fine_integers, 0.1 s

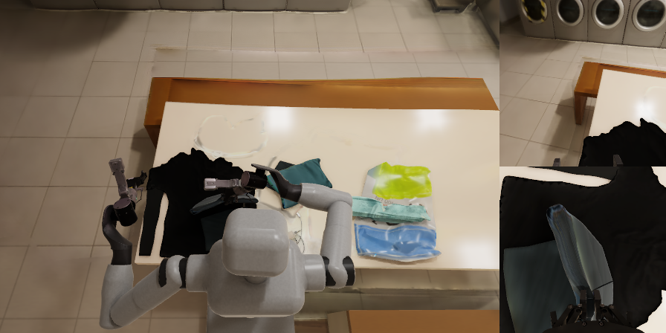R 358 118 215, 12 50 -86, 99 0 14, 9. L 422 491 291, 82 21 -52, 25 -97 0, 71. Camera -139 27 1406, 47 -2 -88, -1 -100 1
35849,11822,21499,-19347,-20126,-6637,929,42161,49063,29106,-26193,-3396,-14640,7060

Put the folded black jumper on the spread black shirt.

33340,11821,20634,-19419,-19823,-6245,0,42155,49046,29089,-26183,-3370,-14630,7060
